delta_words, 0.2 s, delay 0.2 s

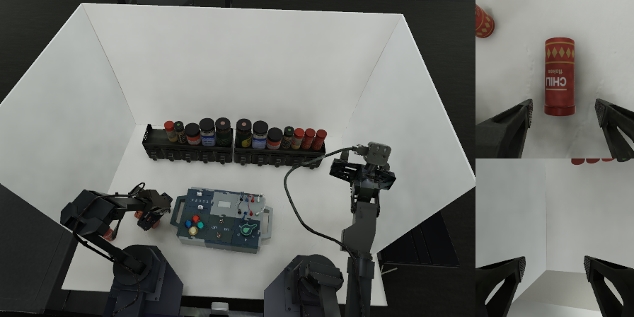R 345 634 416, 29 31 90, -95 0 31, 66. L -337 1019 381, -43 89 13, 51 11 86, 66. Camera 1096, 0 84 54, 100 0 0

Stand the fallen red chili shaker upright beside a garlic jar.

R right 0 tipaway 0 open 1 L left 8 down 19 away 1 tipaway 0 open 1
